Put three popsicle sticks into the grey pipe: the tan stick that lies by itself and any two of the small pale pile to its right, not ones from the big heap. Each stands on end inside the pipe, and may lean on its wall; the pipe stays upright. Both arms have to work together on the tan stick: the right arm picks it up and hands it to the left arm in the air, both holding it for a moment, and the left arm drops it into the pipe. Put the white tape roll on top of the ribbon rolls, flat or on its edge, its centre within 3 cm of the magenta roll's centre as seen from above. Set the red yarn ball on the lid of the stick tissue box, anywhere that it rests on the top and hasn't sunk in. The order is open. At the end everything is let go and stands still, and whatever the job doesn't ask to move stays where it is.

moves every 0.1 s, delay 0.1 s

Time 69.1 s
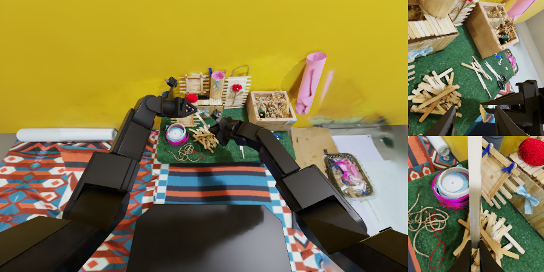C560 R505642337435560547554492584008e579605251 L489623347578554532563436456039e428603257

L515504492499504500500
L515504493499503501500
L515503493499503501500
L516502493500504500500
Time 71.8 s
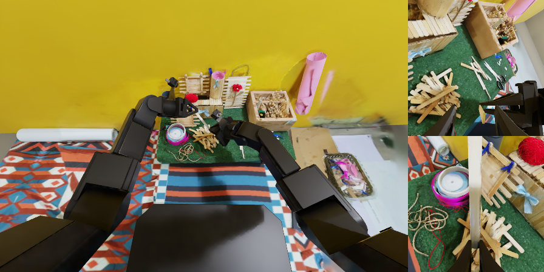C560 R505642337436560547554492584008e579605251 L490624347578554531562435456039e429603257

L517505489499504501500
L516505489499504500500
L516504490499504500500
L516504490499504500500
L516504490499503500500
L516504490499503500500
L517504489500504500500
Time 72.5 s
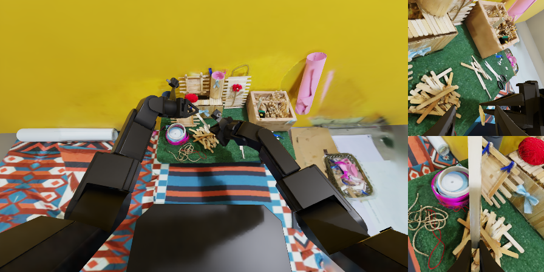C560 R505642337436560547554492584008e579605251 L491624347578555531563436456039e429603257

L516503490500504500500
L516504490499504500500
L516504490499504500500
L516504490499504500500
L516504490499504500500
L516504490499504500500
L516504490499504500500
L516504490499504501500
L516504490500504501500
L516503490500504500500
L515503490499503500500
L515503490499503500500
L516503490500504500500
L516503490500504500500
L515503491499504500500
L515504491499504500500
L515504491500503500500
L515503491500503500461
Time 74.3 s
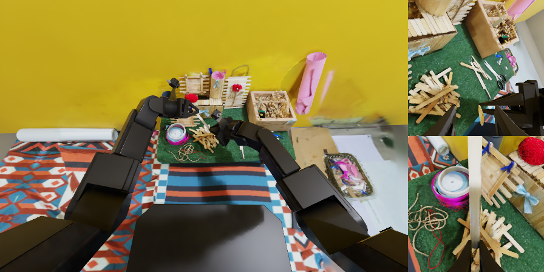C560 R505642337436560547554492584008e579605251 L491624347578555531563436456039e429603257

L515504490499504500461
L515504490499504500476
L514505491499503501500
L513505491499503501500
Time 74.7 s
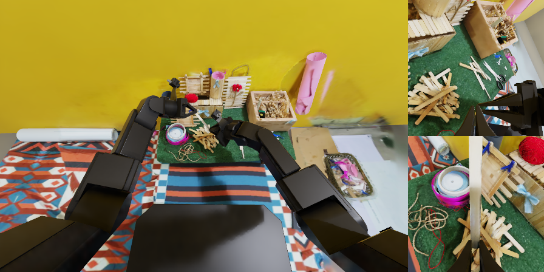C560 R505643337436560547554492584008e579605251 L492624347578554531562436455001e430603257

L514504491499503500500
L513504491499503500500
R500499501500500501514 L513504491499503500499
R500499501500500501513 L513505491499503501499
R500499501500500500508 L513505491499503501500
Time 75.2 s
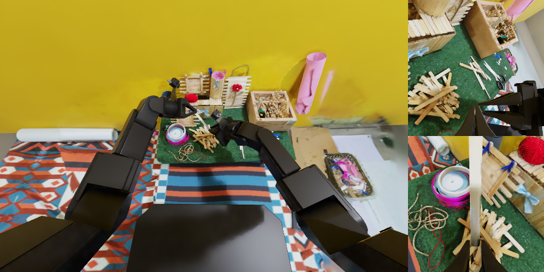C560 R505643337436560547554492584015e579605251 L492624347578554531563436456001e430603257

L514504490499503500500
L514504490499504500500
L514504490499504500500
R505494497 L510502495500501503500
R509490494 L507500498500499505500
R518483489501502501500 L503492505502497509500
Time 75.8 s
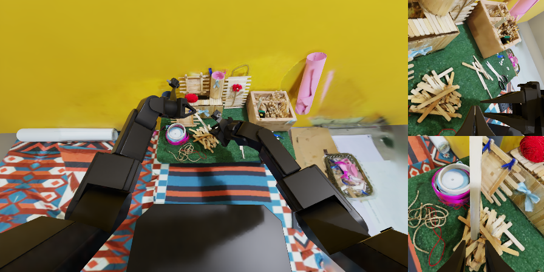C560 R506642336436561546554492584019e580605250 L490625347576556533565437458000e430603257

R523482483500504501500 L499487511504494512500
R525488481499507502500 L498481515505493513500
R522492484499509502500 L498477518506493514500
R521495485498511502500 L499477518506493514500
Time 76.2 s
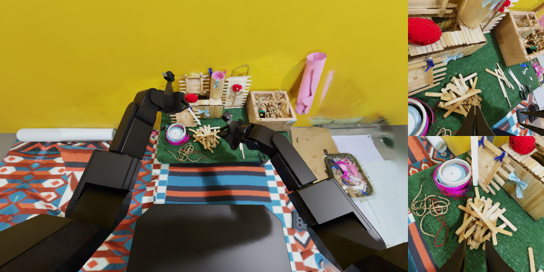C560 R514638331438562549558493582019e585605243 L484623353561567543579449467000e430602258

R521497485497511502500 L499479518505493514500
R523498485497512502500 L501480517505493514500
R523498485498512502500 L502480518505493514500
R518497486499509502500 L503481518504494513500
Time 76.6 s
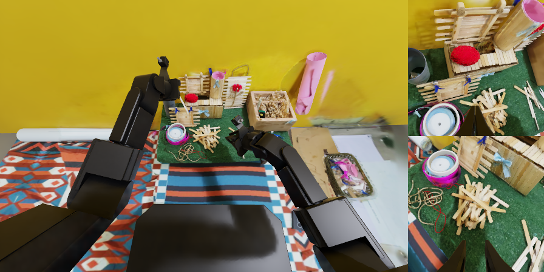C560 R524639325447564556572498570019e586607230 L474615364533575557594473482000e430599265

R514497489499507501500 L502482519504493513500
R508496496500504501500 L497486520504494513500
R503496499 L496492519502496511500
R501498500 L496498515500496509500
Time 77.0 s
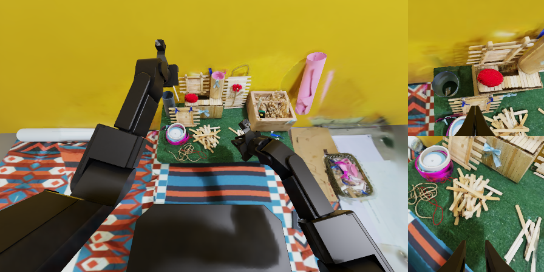C560 R528639322451565559577500564019e587608224 L467607373511575565599491494000e432595273

R501498500 L497501513500499506500
R501498500 L498503510499501504500
R501498500 L497504508499501503500
R501498499 L496502508500501503500
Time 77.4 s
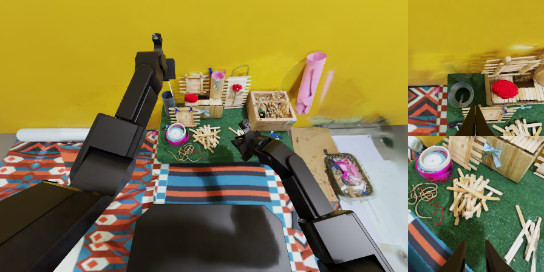C560 R528639322451564559577500564019e587608224 L462606379503575566600497499000e432591277

R501498500 L497503505499501503500
L499503504
L500502504
L499502504
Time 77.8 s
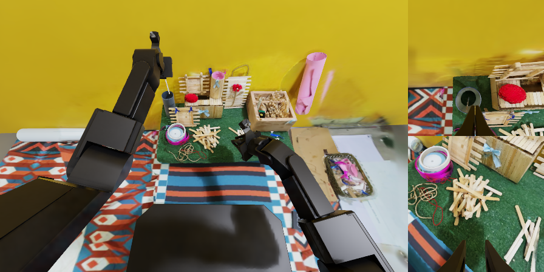C560 R528638322451564559577500564019e587608224 L459606381501575566600499500000e431590279

L498502504
L498502504
L499502503
L501501502
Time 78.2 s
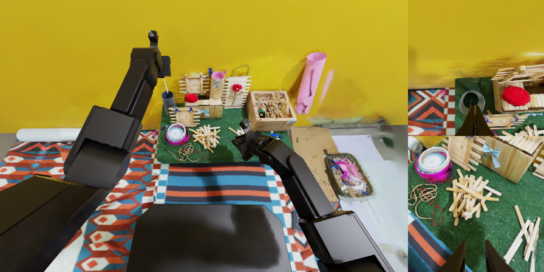C560 R529638322451564559577500564019e587608224 L457606383501575566600499499000e430588280

L502501500
L504501500
L504501500
L504501500
L504500500
L504500500
L504500500
L504501499
L504501499
L503501499
L503501499
L503500500
L503500500
L503501500
L503500500
L503501499
L503500499
L503500499
L503500500
L503500500
L503500499
L503500500
L503500500
L503500500
L503509500
L503517500
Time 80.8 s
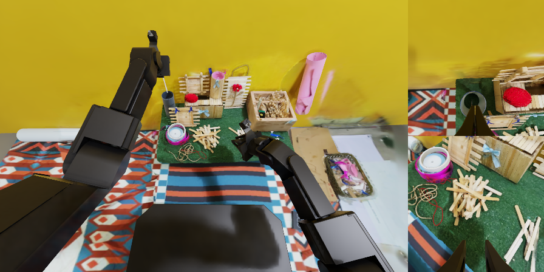C560 R529638322451564559577500564019e587608223 L457606384501575566600499499000e430588280

L504531499
L505541498
L507541494497501500500
L510543492496501500500
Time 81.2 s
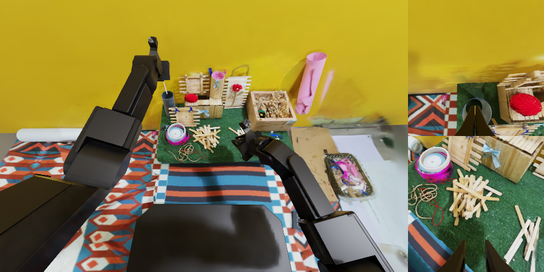C560 R529638322451564559577500564019e587608223 L455614386500573568600500500000e430588280

L510543495
L510535495497501500500
L509537492496501500500
L508537494
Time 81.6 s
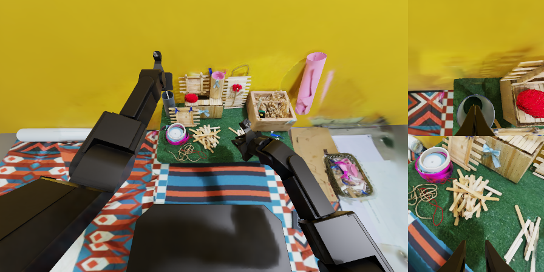C560 R529638322451564559577500564019e587608223 L456625386500573568600500500000e432590279

L508538493497502500500
L508535492496501500500
L508523493497501501514
L510513494498502500513
